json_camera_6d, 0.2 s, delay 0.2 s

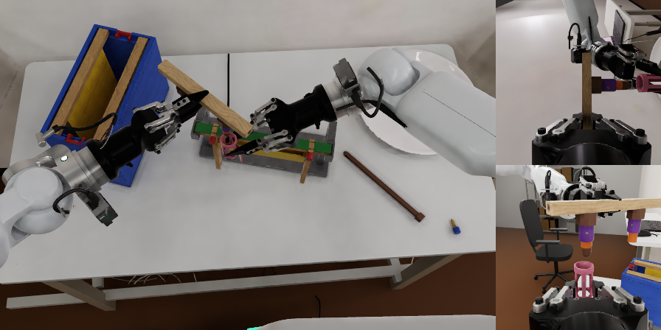R -32 -32 839, -91 40 13, -33 -86 38, 25. L -71 -107 751, 80 -55 24, 0 41 91, 14. Camera 1081, 0 -40 -91
{"right": {"position": [-0.032, -0.032, 0.839], "rotation": [-0.269, -0.301, -0.915, -0.329, -0.864, 0.381], "gripper": 0.025}, "left": {"position": [-0.071, -0.107, 0.751], "rotation": [0.597, 0.732, -0.328, 0.003, 0.407, 0.913], "gripper": 0.014}}

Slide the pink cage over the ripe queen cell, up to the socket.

{"right": {"position": [-0.032, -0.037, 0.834], "rotation": [-0.249, -0.320, -0.914, -0.314, -0.866, 0.388], "gripper": 0.000}, "left": {"position": [-0.071, -0.107, 0.751], "rotation": [0.596, 0.733, -0.329, 0.003, 0.408, 0.913], "gripper": 0.000}}
